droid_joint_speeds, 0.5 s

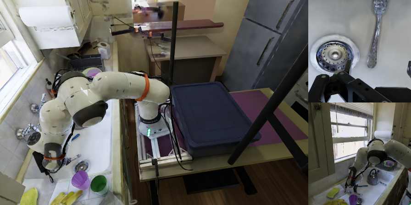R joints 42 57 -29 -111 30 156 141, 559 60 -91, -1 -22 -97, 56 -81 18, 88. Camera 49 618 865, -10 -72 -69, -99 14 0

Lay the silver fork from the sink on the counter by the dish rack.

[0.00, 0.09, -0.01, 0.08, 0.00, -0.05, 0.09, 0.00]
